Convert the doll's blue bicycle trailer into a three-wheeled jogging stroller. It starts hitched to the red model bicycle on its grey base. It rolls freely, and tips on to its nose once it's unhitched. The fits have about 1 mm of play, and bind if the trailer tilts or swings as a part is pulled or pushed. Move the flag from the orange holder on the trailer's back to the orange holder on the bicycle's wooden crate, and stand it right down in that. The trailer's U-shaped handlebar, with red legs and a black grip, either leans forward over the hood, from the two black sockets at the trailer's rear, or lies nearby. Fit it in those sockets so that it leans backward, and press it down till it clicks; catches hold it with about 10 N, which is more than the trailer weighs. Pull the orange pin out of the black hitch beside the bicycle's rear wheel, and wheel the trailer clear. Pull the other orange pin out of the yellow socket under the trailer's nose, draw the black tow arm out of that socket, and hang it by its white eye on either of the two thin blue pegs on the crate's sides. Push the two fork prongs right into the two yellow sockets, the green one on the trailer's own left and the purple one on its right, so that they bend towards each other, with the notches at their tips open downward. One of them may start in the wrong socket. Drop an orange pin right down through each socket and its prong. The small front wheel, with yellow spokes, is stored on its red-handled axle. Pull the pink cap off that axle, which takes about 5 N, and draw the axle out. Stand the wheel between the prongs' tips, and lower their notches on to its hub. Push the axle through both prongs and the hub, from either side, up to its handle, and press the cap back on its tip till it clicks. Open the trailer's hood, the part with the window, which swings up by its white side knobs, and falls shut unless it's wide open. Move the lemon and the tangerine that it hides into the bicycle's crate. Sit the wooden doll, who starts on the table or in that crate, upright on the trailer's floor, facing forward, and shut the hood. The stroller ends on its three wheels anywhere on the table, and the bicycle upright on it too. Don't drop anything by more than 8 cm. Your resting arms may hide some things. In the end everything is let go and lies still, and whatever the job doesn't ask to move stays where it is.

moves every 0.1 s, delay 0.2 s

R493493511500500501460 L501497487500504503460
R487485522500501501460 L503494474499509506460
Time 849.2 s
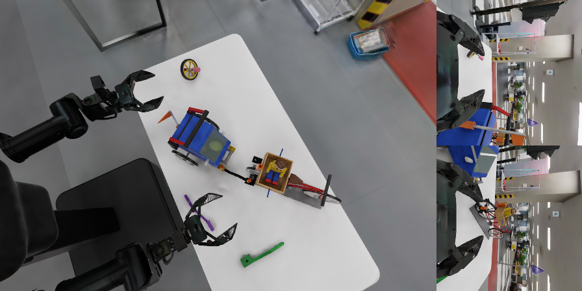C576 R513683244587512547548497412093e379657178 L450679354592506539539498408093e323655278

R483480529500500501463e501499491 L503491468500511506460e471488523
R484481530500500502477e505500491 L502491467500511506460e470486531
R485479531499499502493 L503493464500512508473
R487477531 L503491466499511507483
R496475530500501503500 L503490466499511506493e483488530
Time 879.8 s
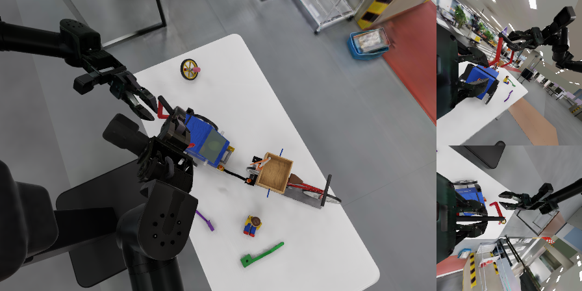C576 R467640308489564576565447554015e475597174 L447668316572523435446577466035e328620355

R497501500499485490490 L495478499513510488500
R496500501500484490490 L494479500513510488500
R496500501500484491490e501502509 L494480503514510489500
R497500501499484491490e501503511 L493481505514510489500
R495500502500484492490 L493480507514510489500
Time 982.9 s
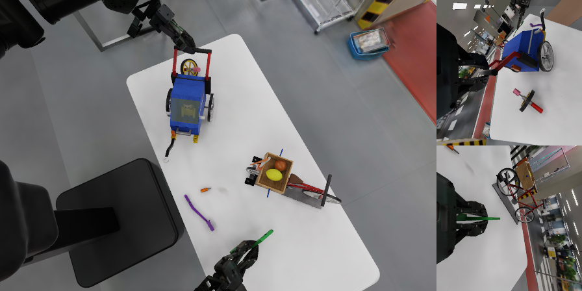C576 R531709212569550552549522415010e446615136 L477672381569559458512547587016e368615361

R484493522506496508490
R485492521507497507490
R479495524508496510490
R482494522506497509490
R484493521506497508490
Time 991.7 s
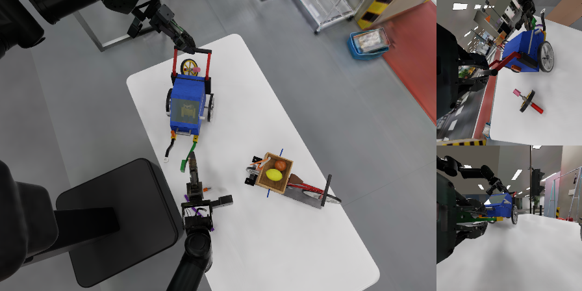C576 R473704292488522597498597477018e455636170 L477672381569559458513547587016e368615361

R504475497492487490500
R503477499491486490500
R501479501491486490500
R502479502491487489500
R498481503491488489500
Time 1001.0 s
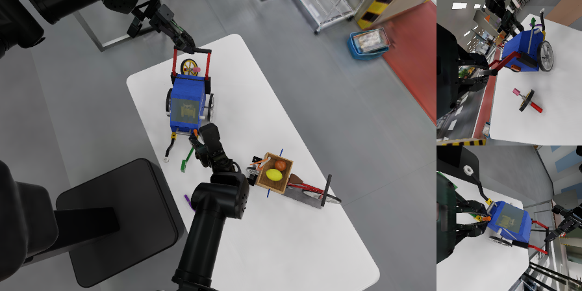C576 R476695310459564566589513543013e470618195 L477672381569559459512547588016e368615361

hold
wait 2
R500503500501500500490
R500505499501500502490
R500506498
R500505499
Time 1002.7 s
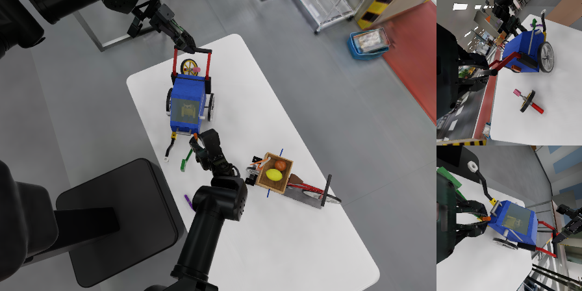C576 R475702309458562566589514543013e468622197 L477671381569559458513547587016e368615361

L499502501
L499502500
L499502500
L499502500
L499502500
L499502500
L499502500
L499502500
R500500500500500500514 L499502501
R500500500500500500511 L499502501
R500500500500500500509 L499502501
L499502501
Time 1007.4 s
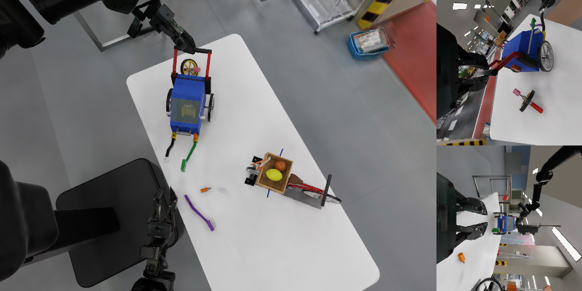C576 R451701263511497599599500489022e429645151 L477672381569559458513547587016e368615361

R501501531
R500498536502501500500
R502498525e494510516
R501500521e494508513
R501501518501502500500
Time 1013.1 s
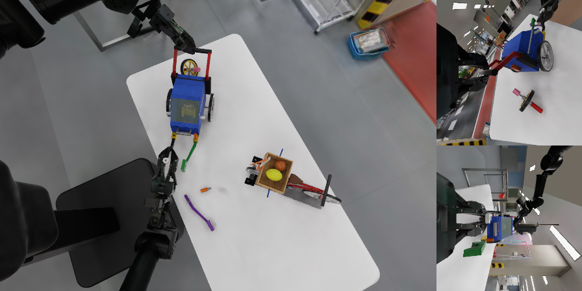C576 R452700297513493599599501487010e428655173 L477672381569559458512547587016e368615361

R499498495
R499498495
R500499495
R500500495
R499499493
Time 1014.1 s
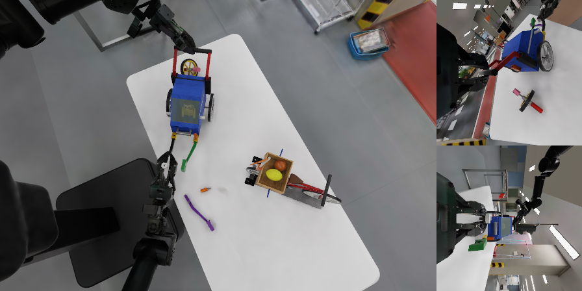C576 R451699292513493599599501487010e428654169 L477672381569559458512547587016e368615361

R499499493
R499499493
R499499493
R498499493
R498499493
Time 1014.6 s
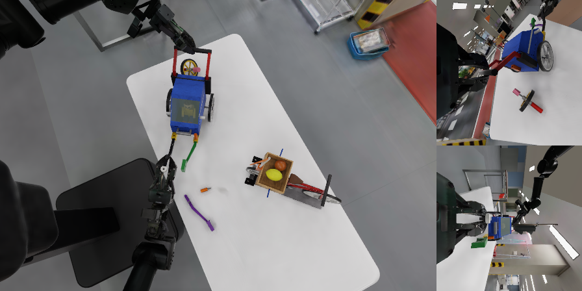C576 R451698290513493599599501487010e428653166 L477672381569559458512547587016e368615361

R498499494
R497499493
R497499492
R497499494
R497499497
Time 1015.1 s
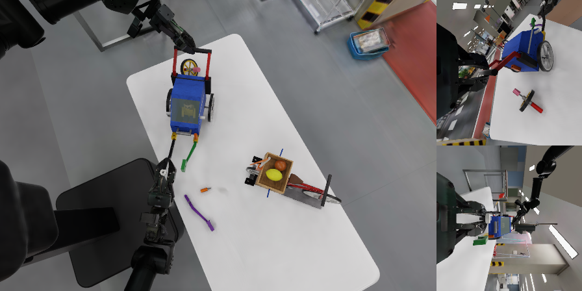C576 R451697286514493599599501486010e428652163 L477672381569559458512547587016e368615361

R497500499
R498501499
R498501499
R498501499
R498501499
R498501499
R498501500
hold
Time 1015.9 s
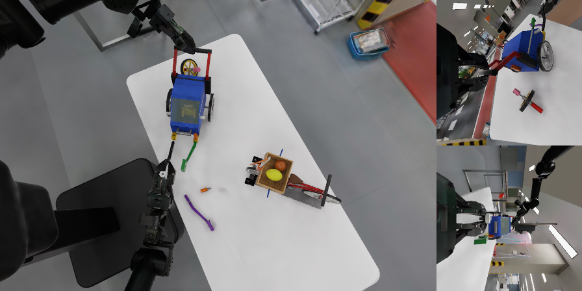C576 R450697285514493599599501486010e428651162 L477672381569559458512547587016e368615361

hold
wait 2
R497499485494501502490
R495498471488502503490
R493495470488501503490
R492492472489501503490
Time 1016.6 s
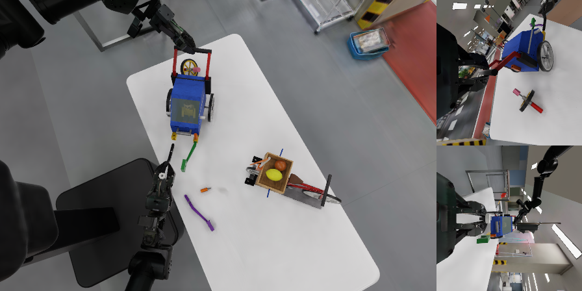C576 R450697283515497599599502485010e429650159 L477672381569559458512547587016e368615361

R494493468487501504490
R495495472489501504490
R500494474488501503490
R505495469484502504490
R507493479489501502490
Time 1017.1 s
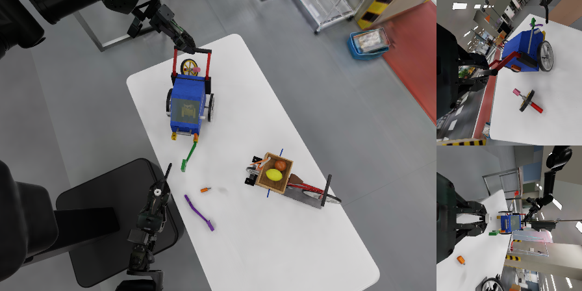C576 R448697266517523596598504482010e434630137 L477672381569559458512547587016e368615361

R513491484490501502490
R521494479486502504490
R519491485490501501490
R522491490491501501490
R528495485488502503490
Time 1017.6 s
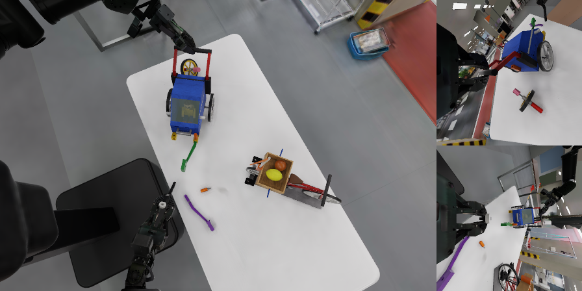C576 R454696253518547586597505477010e438613129 L477672381569559458512547587016e368615361

R530491488490501501490
R530491490490501501490
R533493489488501502490
R535490491489501501490
R537490493490501501490
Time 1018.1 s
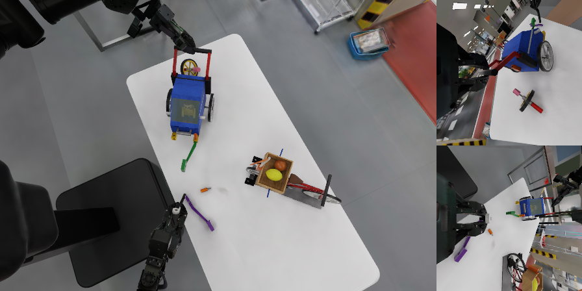C576 R466695245516565574596507473010e442604128 L477672381569559458512547587016e368615361

R538491494490501501490
R541491495490502500490
R528492499494501500490
R529492501495501500490e510512513
R533495499492501502490
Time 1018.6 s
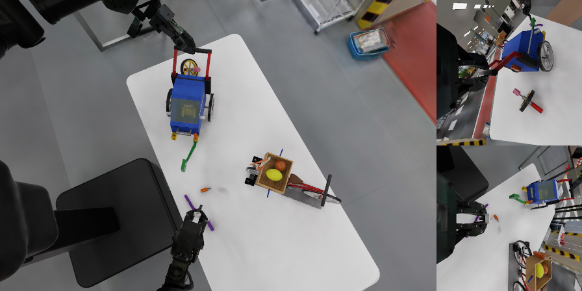C576 R482693240515579559595504470010e448604132 L477672381569559458512547587016e368615361

R540493501492502502490
R529493503496501500490
R529493503496501500490
R532497501493501502490
R540494504494501501490
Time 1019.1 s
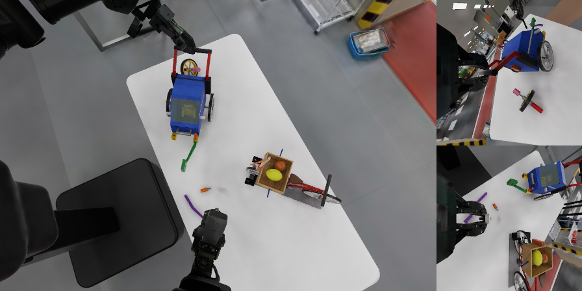C576 R496692239513586548595503468010e455610141 L477672381569559458512547587016e368615361

R528494503496501500490
R527495502495501500490
R532496502494501502490
R538494503493502501490
R527495501495501500490
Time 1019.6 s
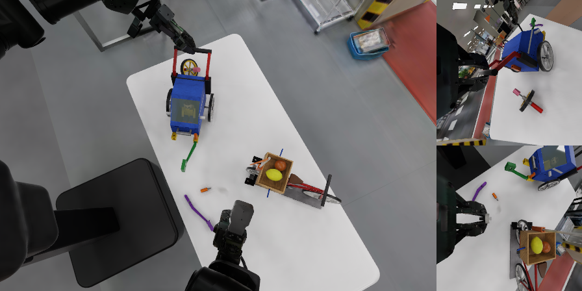C576 R511692239511592538594503467010e463611153 L477672381569559458512547587016e368615361

R524496503496501501490
R527497501495501501490
R526495503495501501490
R521496501496501501490
R517497501497501500490
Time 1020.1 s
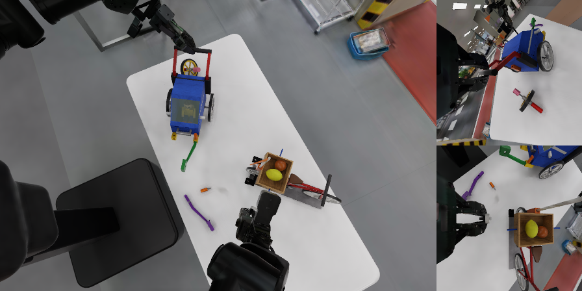C576 R524691240510595530594501465010e470608165 L477672381569559458512547587016e368615361

R512498500
R507499505
R505500506499500500490
R504499508
R505499507
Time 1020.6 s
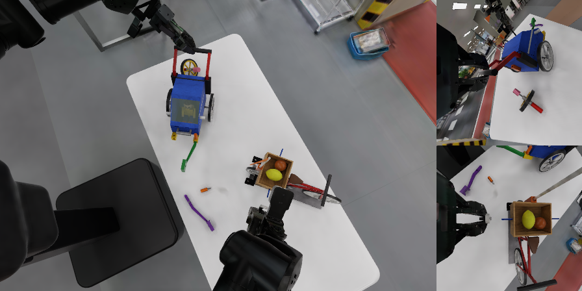C576 R532691240510596525593500464010e473606173 L477672381569559458512547587016e368615361

R505500507
R504500507
R503499506e503494507
R502498503e502493504
R503497500
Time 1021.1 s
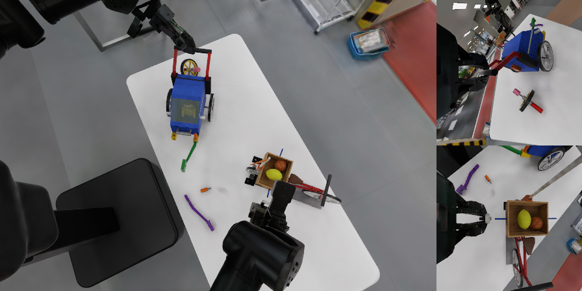C576 R533692244509596525593500464010e474606178 L477672381569559458512547587016e368615361

R501498500
hold
R500498501
R500498501
R500498501
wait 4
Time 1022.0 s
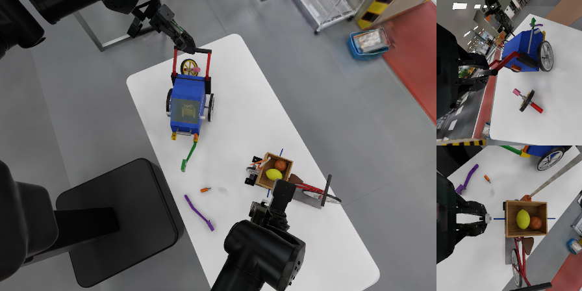C576 R534692244509596525593500464010e474604178 L477672381569559458512547587016e368615361

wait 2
R501500502
R502500505501500500490
R503501506
R502501506502499500490
R502502505
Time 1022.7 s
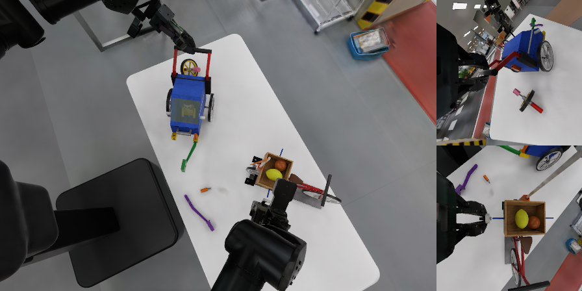C576 R534691245510596525593500464010e475604179 L477672381569559458512547587016e368615361

R502503504
R502503506
R502503508
R502502507
R503502507
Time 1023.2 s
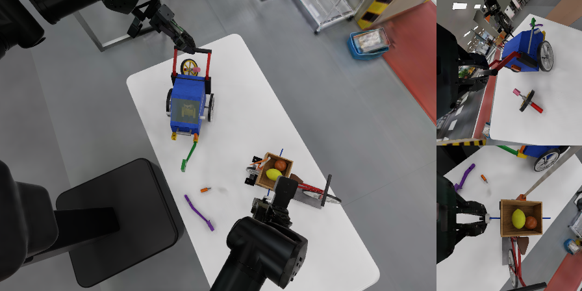C576 R535692248509596527593501464010e475605181 L477672381569559458512547587016e368615361

R502502505
R502502505
R503502506
R502502506
R501501503
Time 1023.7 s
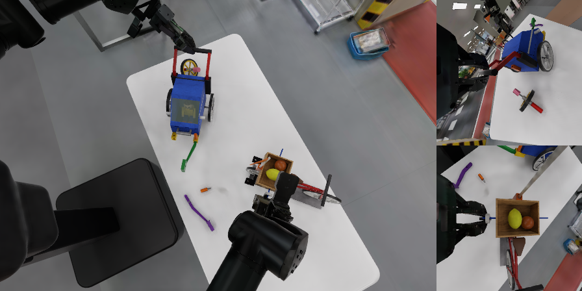C576 R537693250509596527593501464010e475605184 L477672381569559458512547587016e368615361

hold
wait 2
R500500500499500500516
R500500500499500500516
R500500500500500500514
R500501499500500500506
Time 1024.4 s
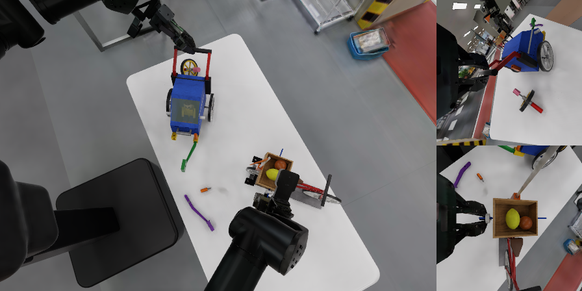C576 R537693252509596526593501464015e475605186 L477672381569559458512547587016e368615361

hold
hold
hold
hold
R496485494
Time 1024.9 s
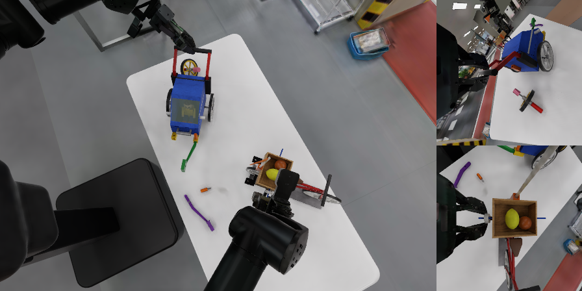C576 R537693252510596526593500464024e475605186 L477672381569559458512547587016e368615361

R492470489501499500500
R484477489503494500500
R473495488505490500500
R464507486505489502500
R464511485504489502500
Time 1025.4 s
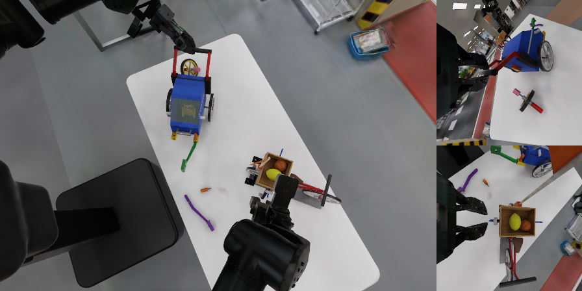C576 R532685248508595530595501470024e474602176 L477672381569559458512547587016e368615361

R465512487504489502500
R464514486504489502500
R476510489503493501500
R476510490503491501500
R471512490505487502500
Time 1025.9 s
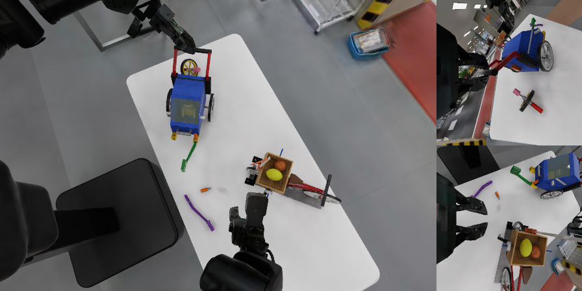C576 R516690241500592538599505488024e468603158 L477672381569559458512547587016e368615361

R471514487504489503500
R471516487505488502500
R469516489507485502500
R476514489503491502500
R478514490503490502500
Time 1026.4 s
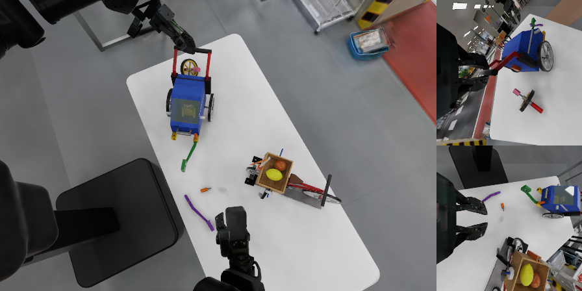C576 R505694238490589545599506508024e463603148 L477672381569559458512547587016e368615361

R474514492507484502500
R471521486507483503500e489513492
R473521487506484503500e492514496
R484513493504492502500
R490513496504491502500
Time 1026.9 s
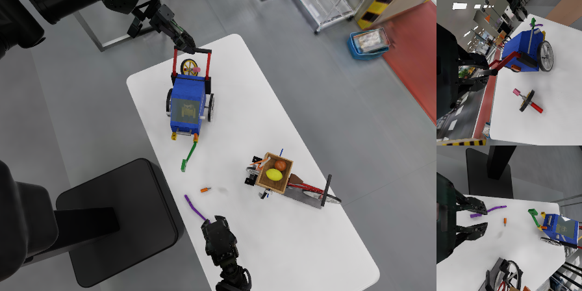C576 R490702233473582550592507538024e458606143 L477672381569559458512547587016e368615361

R489515498506486502500
R492514496504491502500
R496512498503492502500
R497512500504489501500
R497513501504490501500
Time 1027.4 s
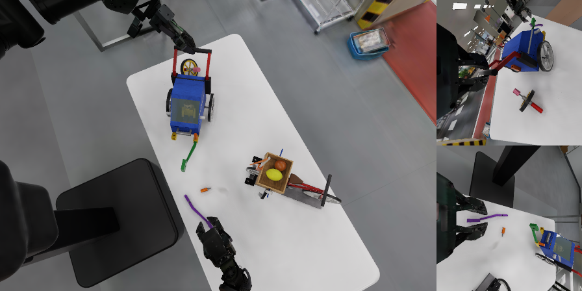C576 R484708231461577551583505556024e458612146 L477672381569559458512547587016e368615361

R498509499502495501500
R499507500502496501500
R498507500503494501500
R498509501503493501500
R499509500503493501500
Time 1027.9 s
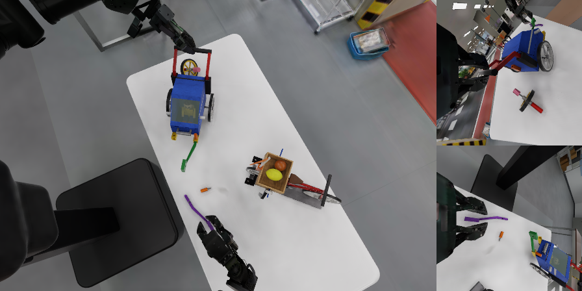C576 R483711231452573549574503568024e460618154 L477672381569559458512547587016e368615361

R500508501503494501500
R501505500
R501502501
hold
hold
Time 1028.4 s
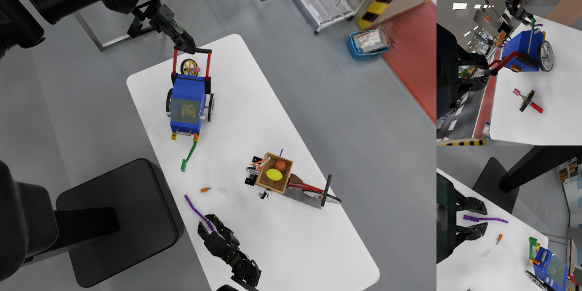C576 R482715231447570547566500575024e461623161 L477672381569559458512547587016e368615361

hold
R496505504
R492511508
R490513508
R491511506
R493509504
R496506502
